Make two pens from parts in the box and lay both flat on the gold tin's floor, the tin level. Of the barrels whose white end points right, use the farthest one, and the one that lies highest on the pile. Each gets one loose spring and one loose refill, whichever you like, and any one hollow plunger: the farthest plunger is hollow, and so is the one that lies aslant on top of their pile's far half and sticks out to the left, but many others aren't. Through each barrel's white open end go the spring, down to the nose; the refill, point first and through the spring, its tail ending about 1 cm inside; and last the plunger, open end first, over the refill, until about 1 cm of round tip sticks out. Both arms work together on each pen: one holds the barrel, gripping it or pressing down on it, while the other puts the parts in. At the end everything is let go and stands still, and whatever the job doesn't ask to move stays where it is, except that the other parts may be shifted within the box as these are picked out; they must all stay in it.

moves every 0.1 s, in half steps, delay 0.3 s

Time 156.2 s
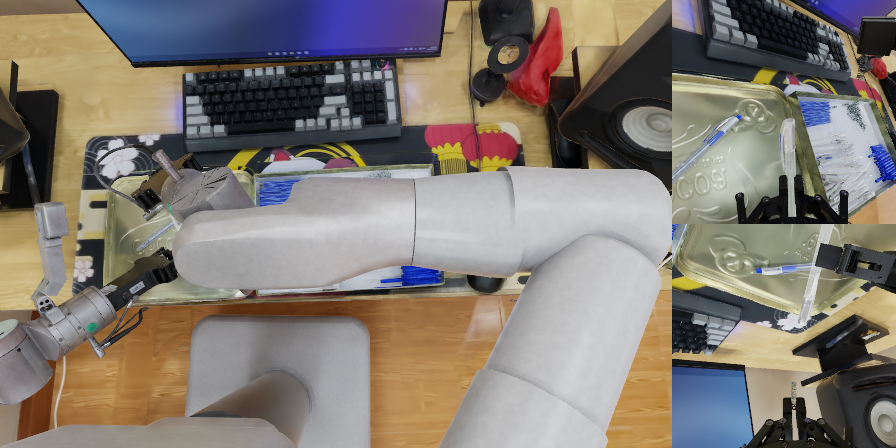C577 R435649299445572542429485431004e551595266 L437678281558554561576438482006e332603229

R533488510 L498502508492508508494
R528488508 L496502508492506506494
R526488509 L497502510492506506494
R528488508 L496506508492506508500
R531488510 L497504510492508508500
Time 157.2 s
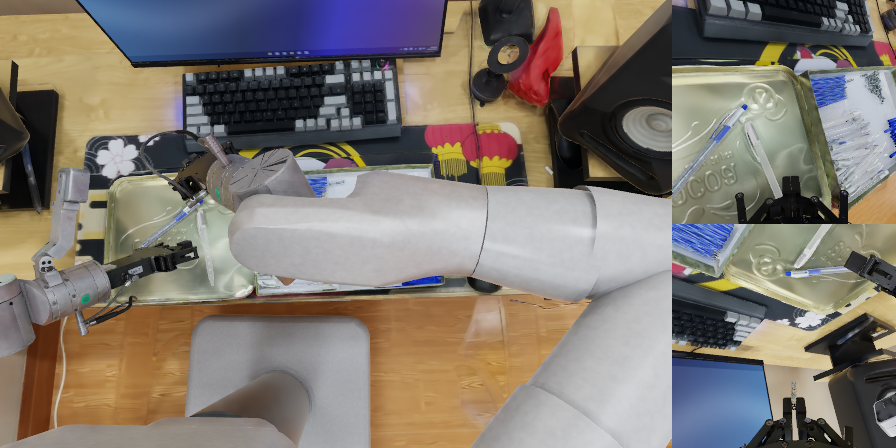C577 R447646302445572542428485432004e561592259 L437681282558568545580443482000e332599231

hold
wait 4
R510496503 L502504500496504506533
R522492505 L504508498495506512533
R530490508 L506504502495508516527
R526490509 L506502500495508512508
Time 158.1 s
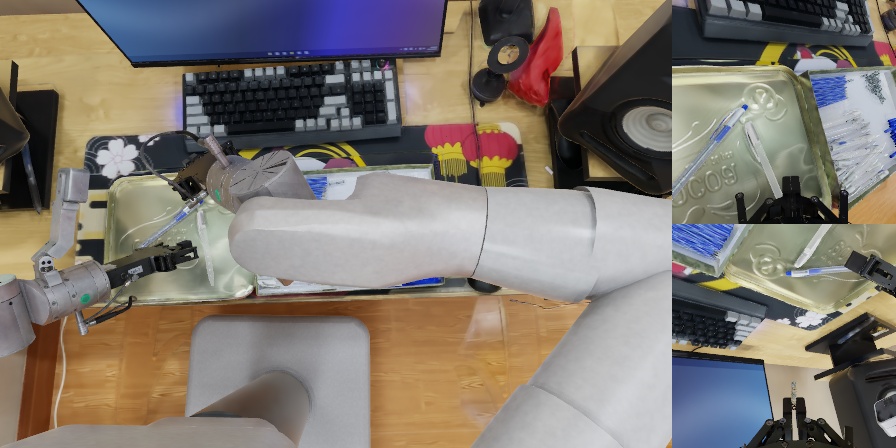C577 R447646301445572542429485432004e561591258 L436681281558569544581444482003e332599231

R525488509 L506500504497508512500
R526488507 L504506502495508514500
R528488508 L508506500495510514500
R526490509 L506504502497508512500
R525488509 L506504502497508514500
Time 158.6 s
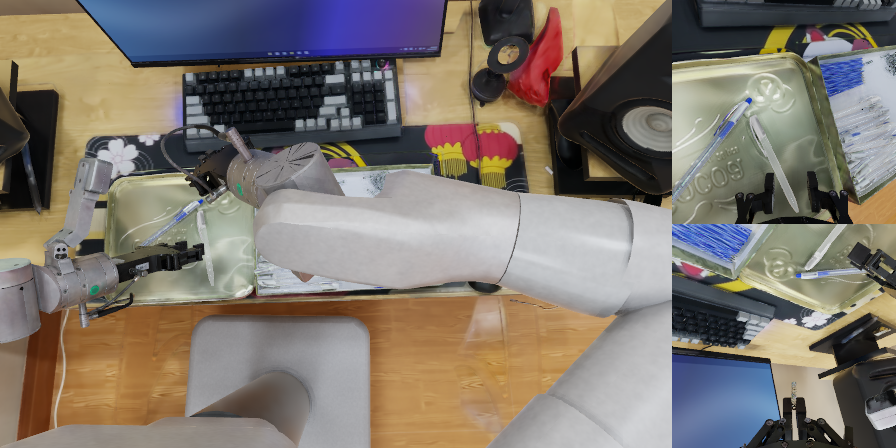C577 R454644302445572542429485431004e566590254 L437683281550579535587455480032e335598237

R526488509 L504506500495508514500
R528488508 L508504502495510514500
R526490509 L504504502495508512500
R526488507 L506504502495508512500
R526488509 L504506502495508514500
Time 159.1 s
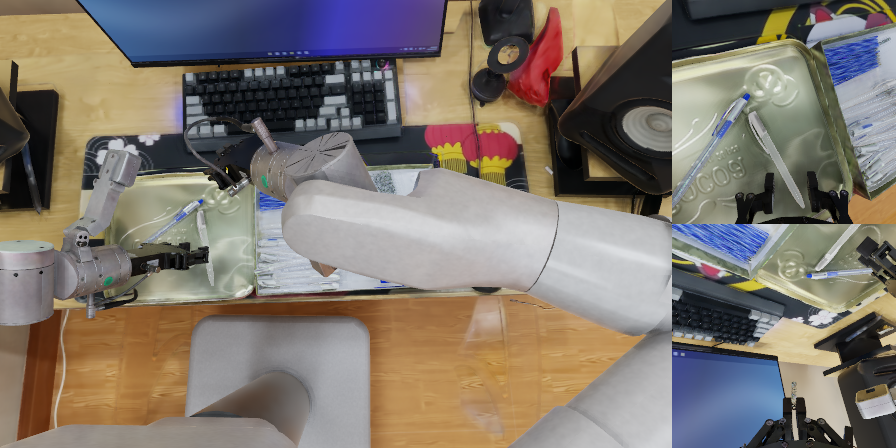C577 R459642304445572542429485431004e570588249 L437685281542586528590464476032e339598244

R528488508 L506506502495510516500
R526490509 L506504502495508514500
R516492507 L508506502493510518500
R506496506 L506512500491514525500e549508545
R500498504 L510512501489516527500e557512549
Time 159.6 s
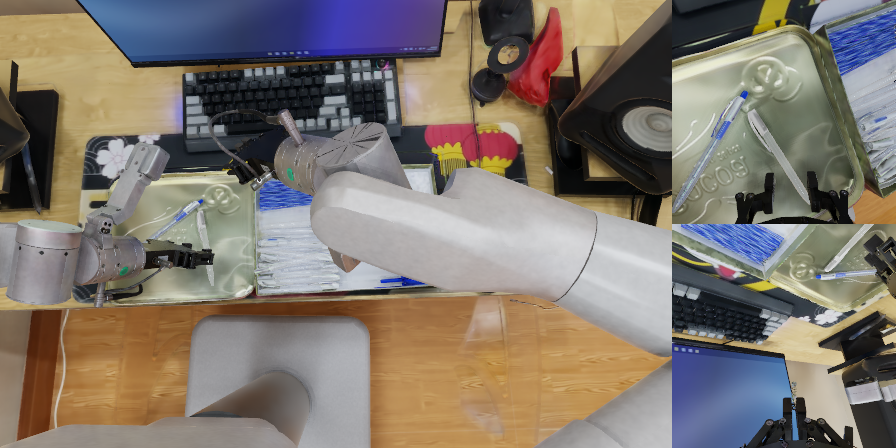C577 R466640305445572542429485431004e574587244 L438687280532593520592475471032e345597253

L512514499487516527500
L512514499490516529500
L510512501490516529500
L506520502495510516500
L515534487492500498500
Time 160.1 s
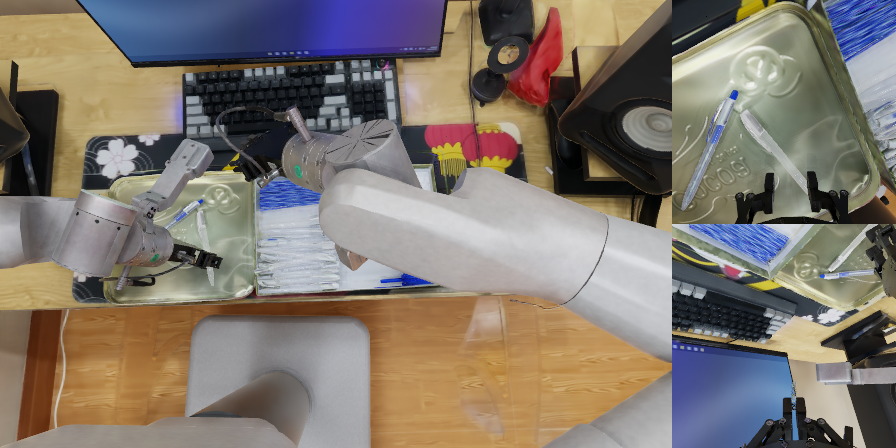C577 R467639305445572542429485432004e574586243 L439690280509599507592495461032e357600263

L504526492e508492508
L502520498e509480512
L496518502
L498514502
L498510500
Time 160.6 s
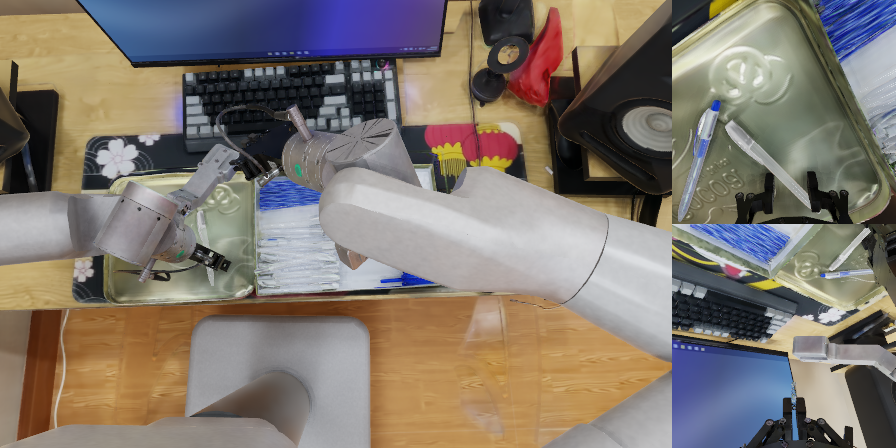C577 R467639305445572542428485432004e574586243 L440695280502600503590500456032e363609265

L498508498e502492504
L496508498500498502468e502492504
L496508498500498502468
L494508498500500502479
L500502498500500500492
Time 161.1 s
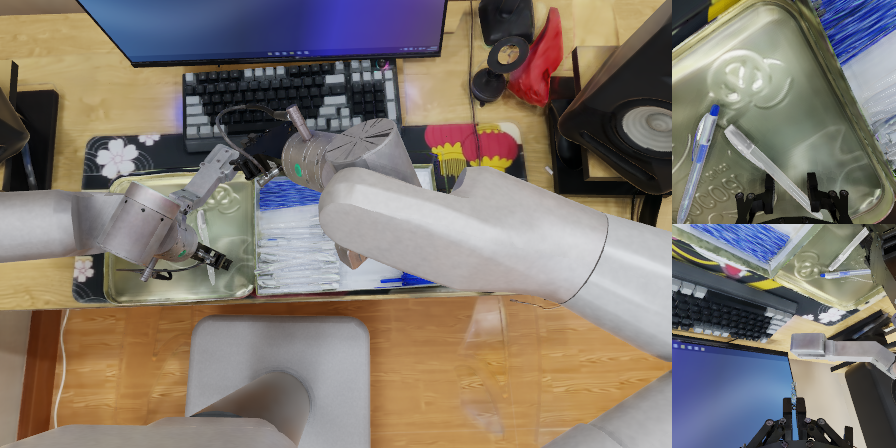C577 R467639305445572542428485432004e574586243 L440696280502600504590499457021e364607266

L500502498500500500492
L500502498500500500492
L500496498
L500490498
L500484498
L502484500e500474508
L502484502e500474508
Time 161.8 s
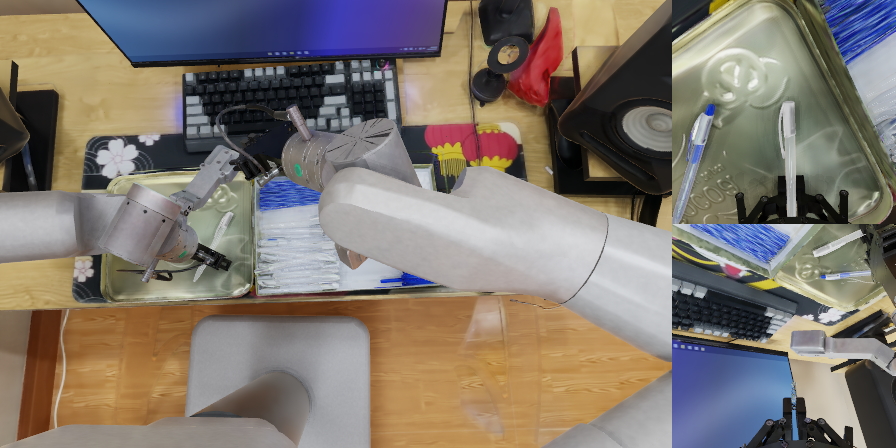C577 R467639305445572542428485432004e574586243 L439696280501600504590501456008e364607266

L500486502
L504486498
L504488496
L504490496
L504490496
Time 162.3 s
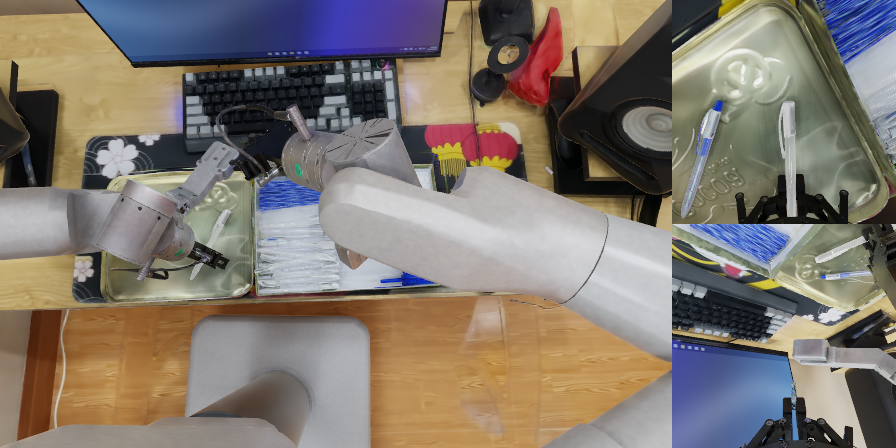C577 R467639305445572542428485432004e574586243 L439693280501600505590501456009e364606266

L504490496
L506492494
L504492496
L504492496
L506492496
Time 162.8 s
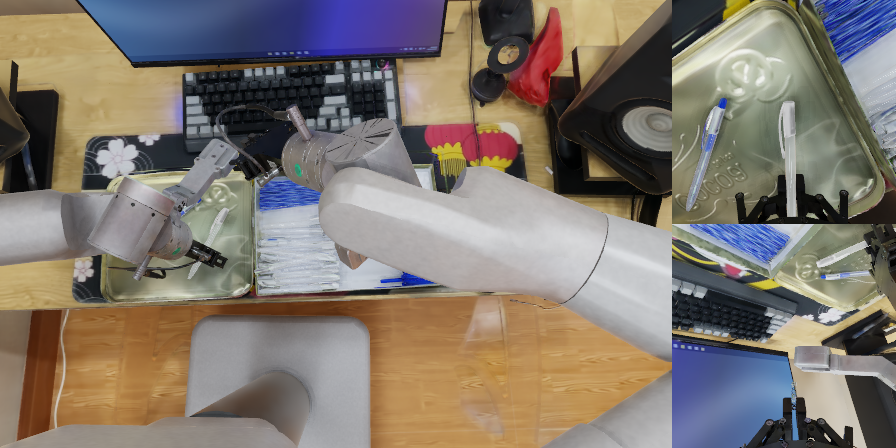C577 R467639305445572542428485432004e574586243 L439691280501600504590501457009e363612263

L504490498
L502490498
L502490498
L502488500
L502488500
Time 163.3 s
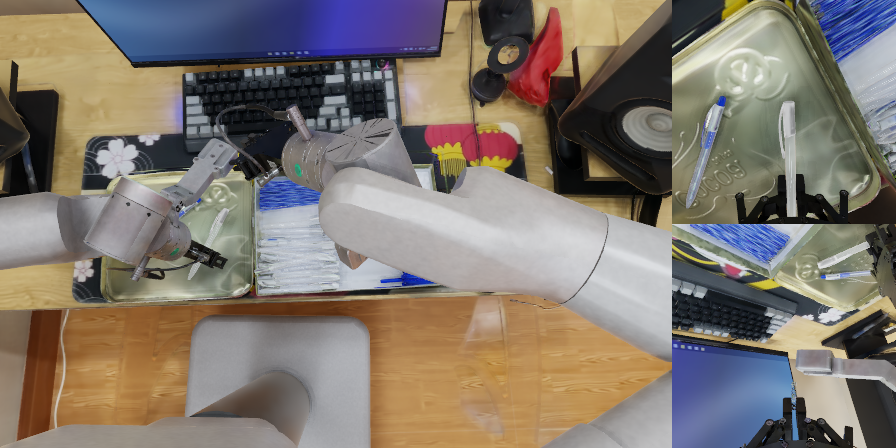C577 R467639305445572542428485432004e574586243 L439690280502600505590500456009e362614262

L504488500
L504490500
L504492500
L502494500
L502494500
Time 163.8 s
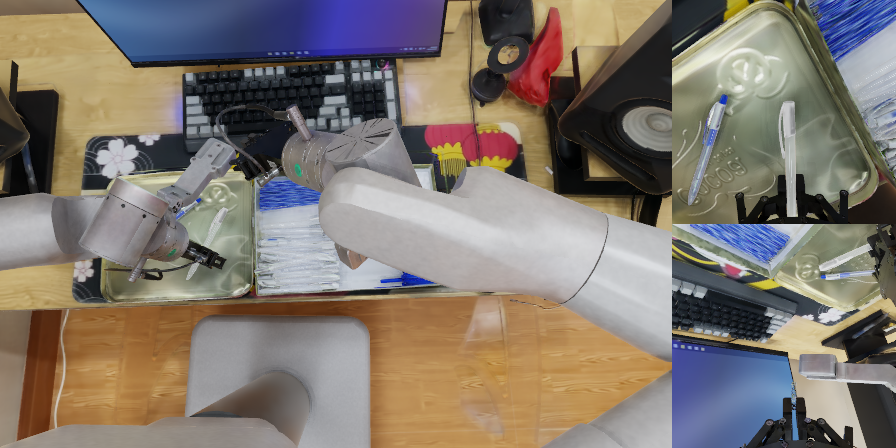C577 R467639305445572542428485432004e574586243 L439689280502600505590500456009e361613262

L502496500
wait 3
L500498498501492488492
L500494496505482478492
L494492494507478474492e442484461
L498494492507480474492e444480459
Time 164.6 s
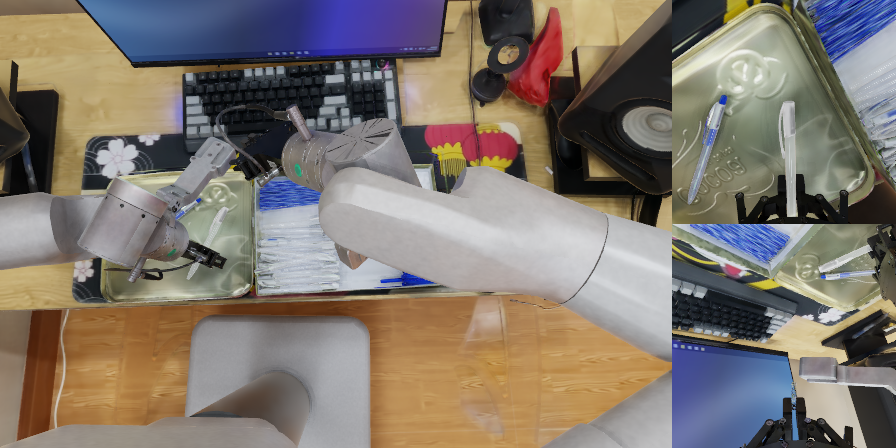C577 R467639305445572542428485432004e574586243 L440688280506600506591497458009e359613260

L492494496509480475492
L494494494509480475492
L494494492509482475492
L496494494511482475492
R490502497 L496496494509486481492
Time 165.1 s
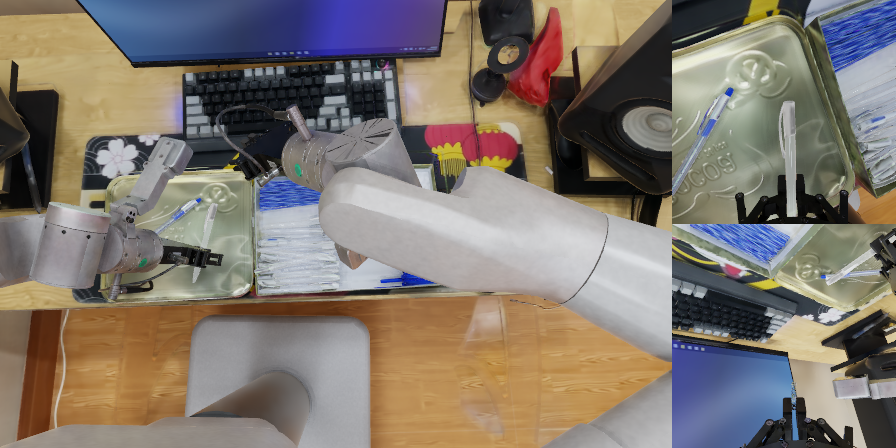C577 R467639305445572542428485432004e574586243 L440686279528595517594477475009e347611250

R478506495 L496498492505490486492
R470510492 L498498496505492488492
R469512490 L498498496505492490492
R471512490 L498498496507492490492
R471512490 L498498496507492490492
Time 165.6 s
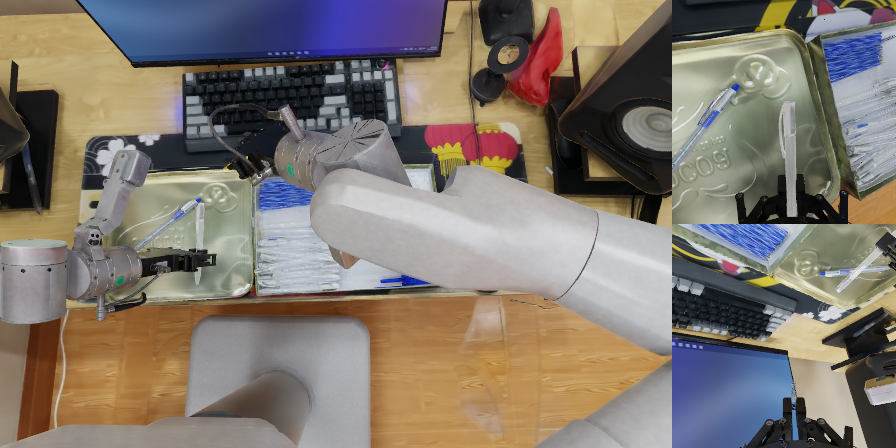C577 R465639306445571543428486432004e573587245 L440684279540588527591464482009e339611240

R471514490 L498500494507492490492
R472514492 L498500494505494490492
R472514492 L498502492505494490492
R472512492 L498500496508492492492
R469512490 L498500494508492492492
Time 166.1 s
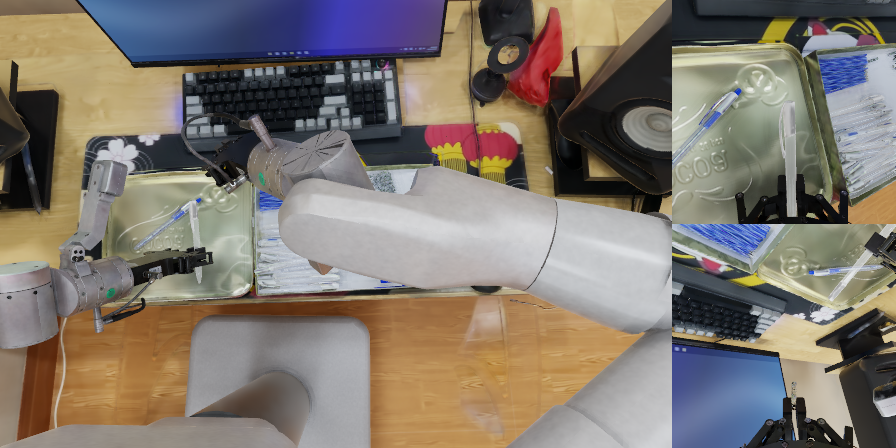C577 R457641304445571543428486432004e568588251 L440683279547580537588455486009e335610233

R472512492 L500498494507494490492
R472514492 L498500494508494492492
R472514492 L498500494508494492492
R471514490 L500500494508494492492
R473512489 L498502496508494492492
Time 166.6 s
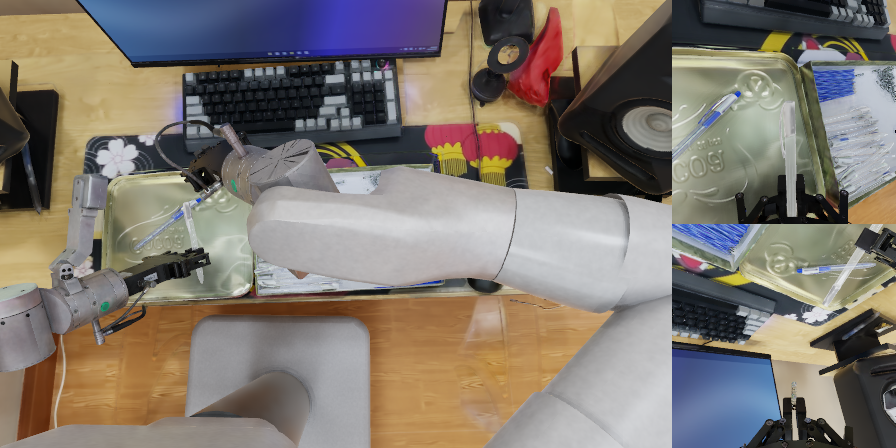C577 R451643303445571543428486432004e564590256 L440682279551573545585449488009e334610228

R474512491 L500500494508494492492
R472514492 L498500494510494493492
R470514492 L500500494510494491492
R472514492 L500502494508496492492
R474512491 L498502496508496494492
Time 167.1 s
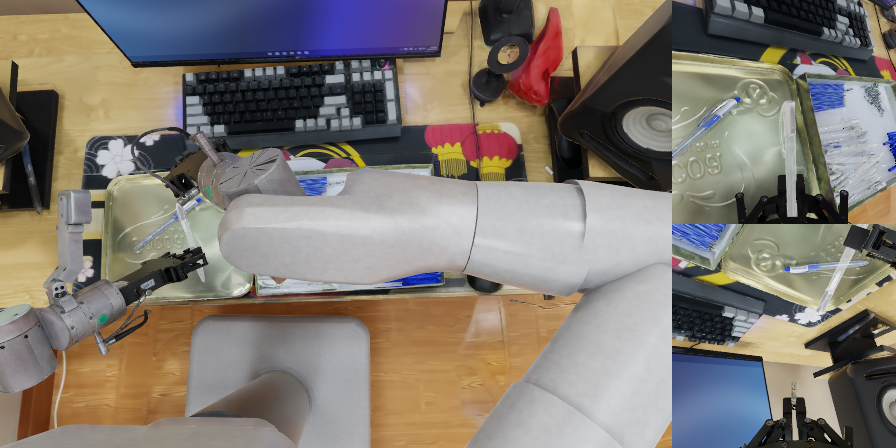C577 R444645302445571543428486432004e559592261 L440680279553565555581443488009e332610225

R472512492 L496502498510494495492
R469512490 L498502496510494495492
R471514490 L502502496508496494492
R473514489 L502502496510496493492
R474514491 L500502498510496495492
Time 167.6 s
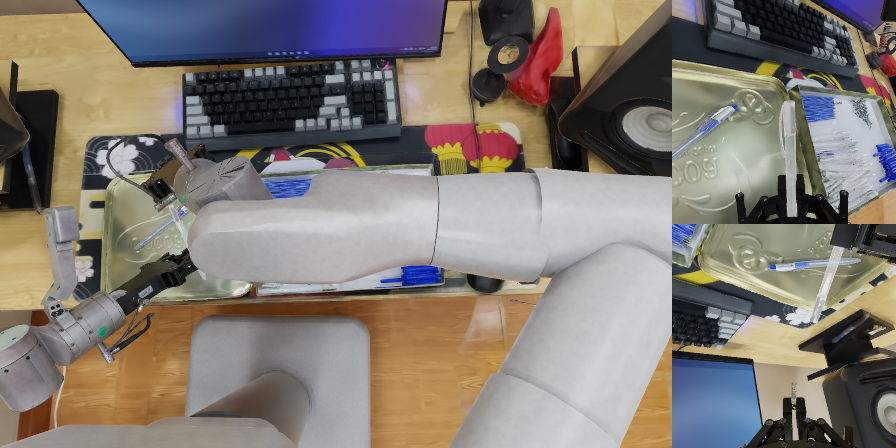C577 R437647301445571543428486432004e552594265 L439679279555555563578439486009e332611223

R472512492 L502504494508496496492
R474512493 L502500498510496495492
R484508495 L502504496506498498492
R486508495 L500504496504498498492
R484508495 L500500498506498498492
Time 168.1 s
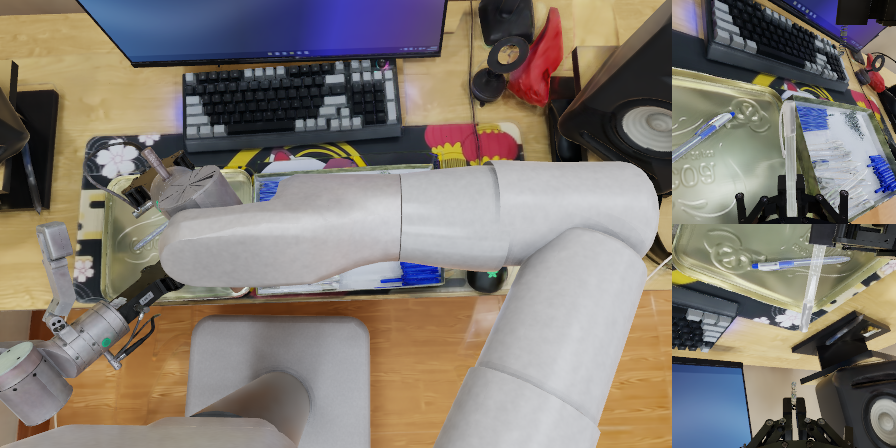C577 R430649299445572543428485432004e546596269 L439678279554545571575436483009e333614222

R482510493 L502500498506498498492
R484510495 L502502498506498498492
R486508495 L502502498506498498492
R488508497 L502504496506498498492
R488508497 L502502498
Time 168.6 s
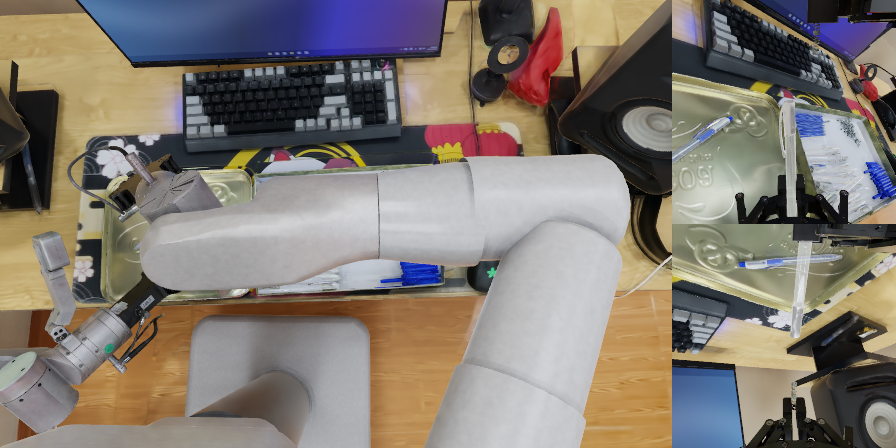C577 R426650299445572543428485432004e542597270 L439677279554540574574435481009e334616222

R492506496 L500504498
R498508494 L500500498506498500492
R504510494 L500500500508498498492
R506510492 L502504496506498498492
R506508492 L502502498506498498492
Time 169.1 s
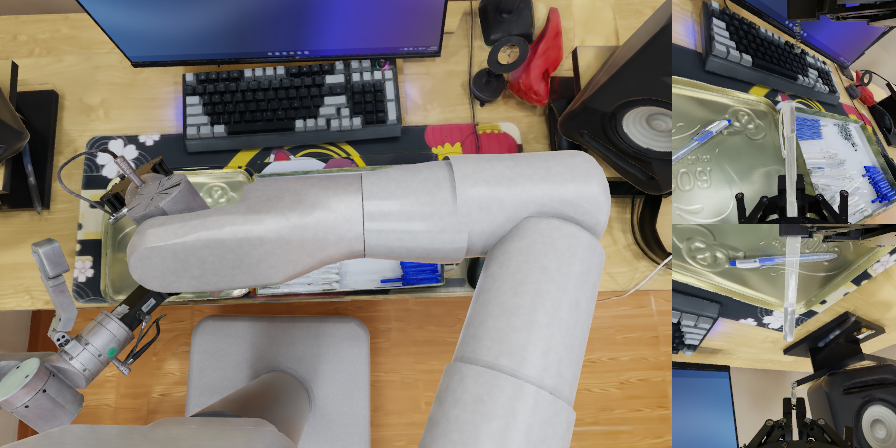C577 R424651298445572543428485432004e539598271 L439677279553536577573435479009e334618222

R506508494 L502502498506498498492
R506510496 L502502498506498500492
R506508496 L502502498
R504508494 L502502496
R504506494
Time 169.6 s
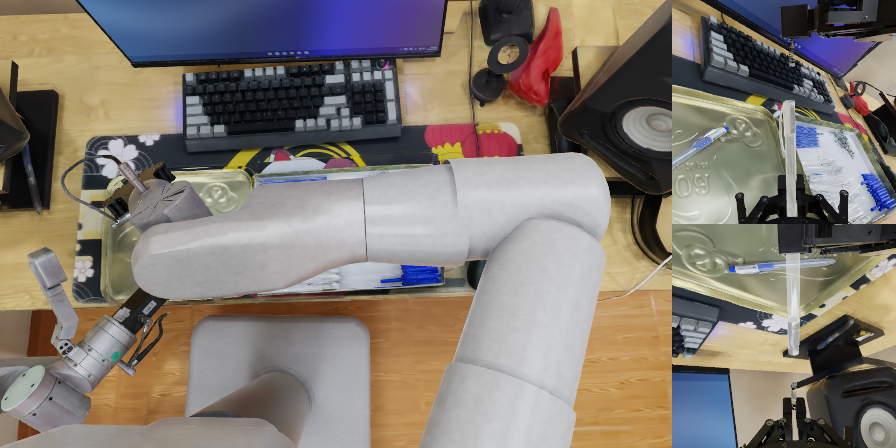C577 R424653297445572543428485432004e540598271 L439676279552530580573435477009e335620221

R506508494
R506508496
R506508496
R506508494
R506508494
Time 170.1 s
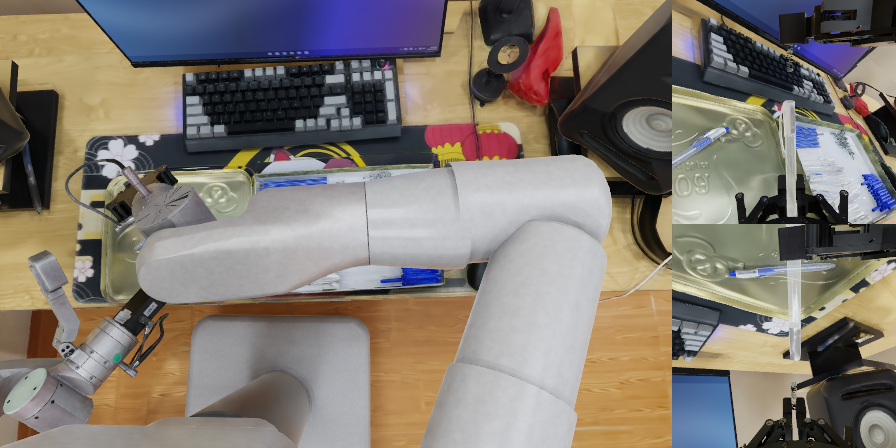C577 R425653296445572542428485432004e540599271 L439676279552530580573435477009e336620221

R506508494
R504506496
R504506498
R504504498
R504504498
